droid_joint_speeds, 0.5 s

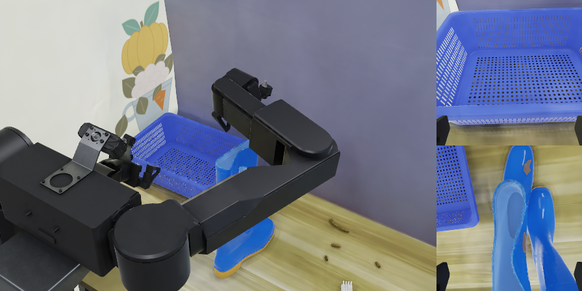R joints -92 17 85 -90 -84 -80 89, 506 -55 312, 18 5 -98, -11 -99 -7, 100. L joints -1 -6 2 113 5 0 -43, 446 241 127, 93 2 -37, 1 -100 -2, 99. Camera -463 -652 1128, 66 46 -60, 57 -82 0

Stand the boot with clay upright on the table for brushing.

[0.20, -0.03, 0.01, 0.10, -0.16, 0.01, -0.34, 0.23, 0.00, 0.00, 0.00, 0.00, 0.00, 0.00, 0.00, 0.01]
